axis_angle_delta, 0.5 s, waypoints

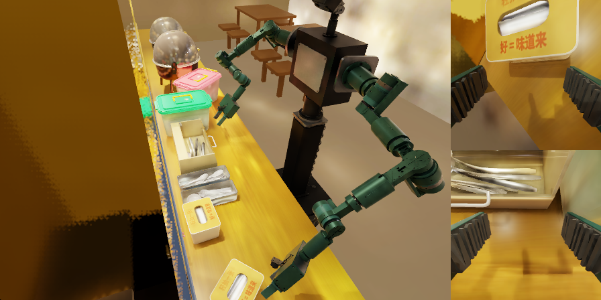R 438 -257 142, 61 -2 -79, -1 -100 1, 71. L 553 758 148, 56 -1 -83, -68 -58 -45, 79. Camera 802 1058 1012, -23 -74 -63, -95 30 0

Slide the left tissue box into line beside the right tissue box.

right position: 0.0 0.0 0.0; gripper: 7.2
left position: -0.4 2.1 -0.9; rotation: -0.51 -0.18 0.84 2.4; gripper: 8.0
